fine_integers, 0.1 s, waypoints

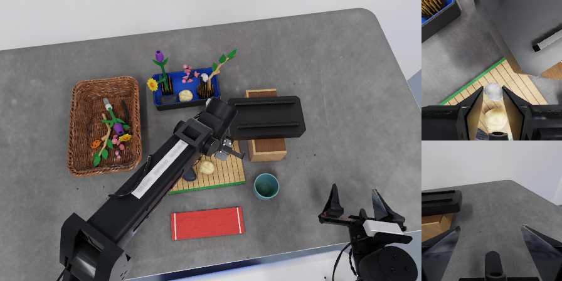R 230 -343 128, 95 -23 -22, -25 -97 -5, 88. L 411 -48 59, 28 -21 -94, -58 -82 0, 28. Camera 161 0 743, 36 -5 -93, -13 -99 0
23007,-34322,12790,23423,-3421,18767,8780,41076,-4823,5947,28442,-9055,5142,2777

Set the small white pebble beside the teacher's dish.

23006,-34326,12792,23422,-3422,18767,8780,45568,-1385,4947,28494,-9150,4968,0
